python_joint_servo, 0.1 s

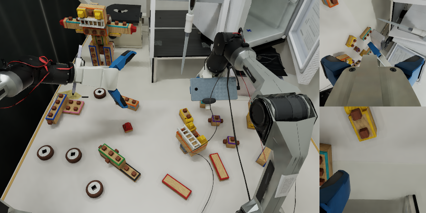R joints 7 107 -96 4 67 -37, 464 -214 109, 26 3 -96, -5 100 2, 39. L joints -4 97 -71 -66 56 118, 405 34 217, 39 -82 -43, 56 -16 81, 47. Camera -136 -16 705, 66 -5 -75, -3 -100 5
right.servo_j([0.122, 1.874, -1.680, 0.068, 1.174, -0.642])
right.gripper.move(0.039)
left.servo_j([-0.064, 1.687, -1.231, -1.161, 0.974, 2.052])
left.gripper.move(0.047)

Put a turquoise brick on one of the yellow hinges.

right.servo_j([0.090, 1.973, -1.772, 0.031, 1.172, -0.570])
left.gripper.move(0.048)
